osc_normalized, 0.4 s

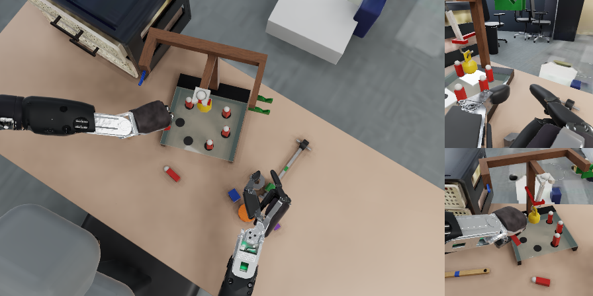R 419 -274 144, 90 40 -18, 40 -91 0, 24, tips 23 26 159, 9 59 150, -2 34 79, -16 33 80, -26 24 71. L 456 18 83, 48 -7 -87, 42 -86 30, 15, tips -23 30 159, -10 54 146, 2 34 81, 17 32 80, 27 23 72. Camera 226 -231 1097, 21 8 -97, 39 -92 1

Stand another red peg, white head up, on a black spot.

[0.000, 0.000, 0.000, 0.000, 0.000, 0.000, 0.40, 0.000, 0.000, 0.000, 0.000, 0.000, 0.000, 0.000, 0.000, 0.000, 0.000, 0.000, 0.000, 0.000, 0.000, 0.000, 0.068, -0.090, -0.011, 0.313, -0.453, -0.356, 1.00, 0.000, 0.000, 0.000, 0.000, 0.000, 0.000, 0.000, 0.000, 0.000, 0.000, 0.000, 0.000, 0.000, 0.000, 0.000]
